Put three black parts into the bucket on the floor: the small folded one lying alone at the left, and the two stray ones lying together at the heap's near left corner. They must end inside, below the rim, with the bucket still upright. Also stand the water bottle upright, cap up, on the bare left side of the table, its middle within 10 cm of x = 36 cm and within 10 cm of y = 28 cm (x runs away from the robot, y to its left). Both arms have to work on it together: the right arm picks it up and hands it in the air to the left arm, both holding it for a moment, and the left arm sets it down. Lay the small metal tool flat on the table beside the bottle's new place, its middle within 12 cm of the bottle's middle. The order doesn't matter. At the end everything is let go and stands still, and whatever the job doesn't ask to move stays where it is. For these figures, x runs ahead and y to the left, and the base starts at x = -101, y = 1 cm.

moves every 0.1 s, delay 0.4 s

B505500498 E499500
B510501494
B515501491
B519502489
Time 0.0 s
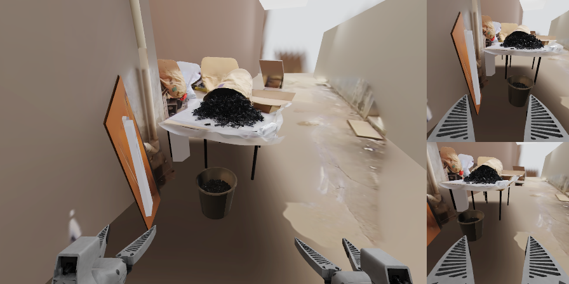C528 R572617325504539592600499496119e548563167 L440611332501533594600500499119e435562167 E500527

B521502488
B522503488
B522503488
B522504488
B522504488
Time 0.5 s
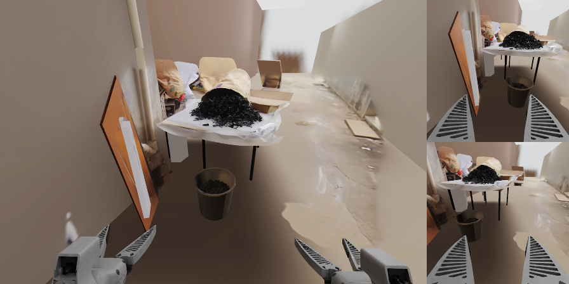C527 R576615326504539592600499496119e551561167 L443609332501533594600500499119e438560168 E500527

B522504488
B522504489
B523503489
B523503488
B523503488
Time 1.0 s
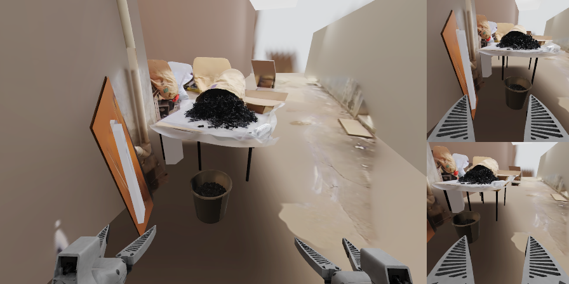C528 R572617327505539592600499495119e546562168 L440611335502533594600500498119e434561170 E500527

B522504488
B522504488
B522504488
B522504488
B522504488
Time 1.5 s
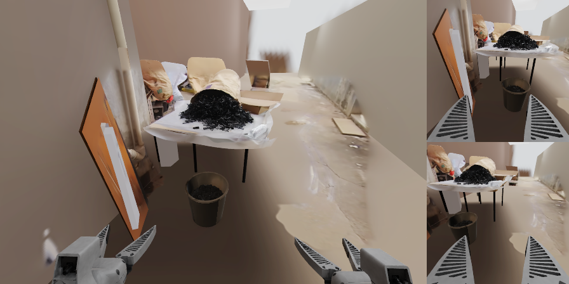C527 R574619326504539592600499496119e549564167 L441613332501533594600500499119e437563168 E500527

B522504488
B522504488
B522504489
B522504488
B522504488
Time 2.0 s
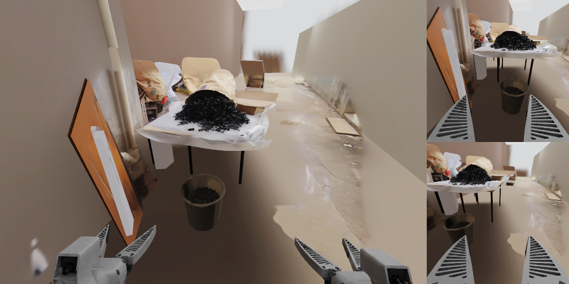C527 R575618325504539592600499496119e550563166 L442611332502533594600500498119e437562167 E500527

B522503488
B522503488
B522503488
B523503488
B523503488
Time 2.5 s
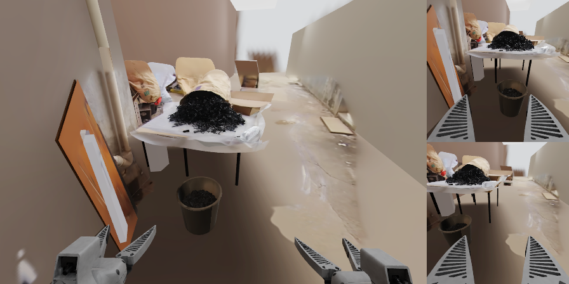C528 R572619326504539592600499496119e548565167 L440613333501533594600500499119e435564168 E500527

B523503489
B523503489
B522502488
B522502488
B522502488
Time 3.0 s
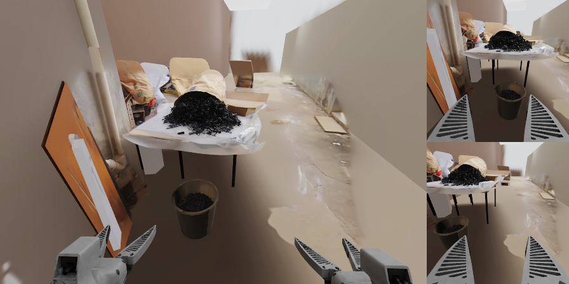C528 R575619326503539592600499497119e552565167 L443613332500533594600500499119e439564167 E500527

B522502488
B523501488
B523501488
B523501489
B523501489
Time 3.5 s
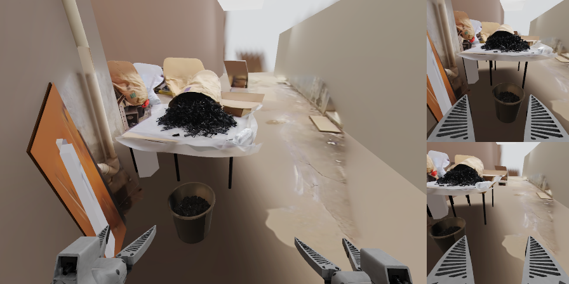C527 R573615327505539592600499495119e547561168 L440609334502533594600500498119e435560170 E500527

B523501488
B522501488
B522501488
B522501488
B522501488
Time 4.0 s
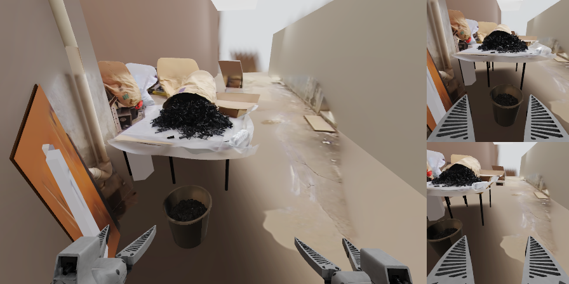C527 R574619325504539592600499496119e550564167 L442612332501533594600500498119e437563168 E500527

B523501488
B523501489
B523501489
B523501488
B523501488
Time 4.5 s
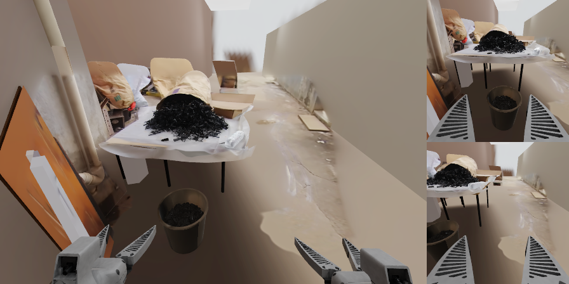C527 R573616326504539592600499496119e549562167 L440610332501533594600500499119e436561167 E500527

B523501488
B523502488
B522502488
B522502488
B522501488
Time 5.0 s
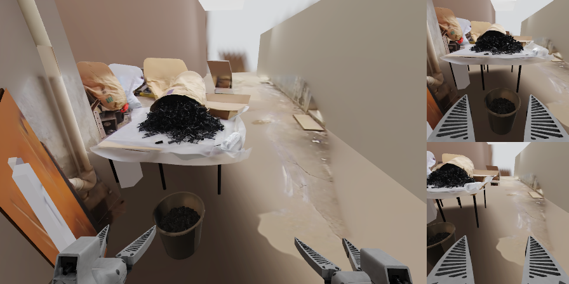C527 R573618326504539592600499496119e549563167 L440612332501533594600500499119e436562167 E500527

B523501488
B523501488
B523501488
B523501488
B523501489
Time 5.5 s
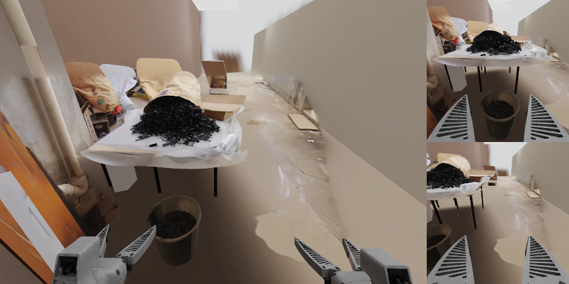C527 R572619328503539592600499497119e549565169 L440613334501533594600500499119e436564170 E500527

B523502489
B523502489
B523502488
B522501488
B522501488
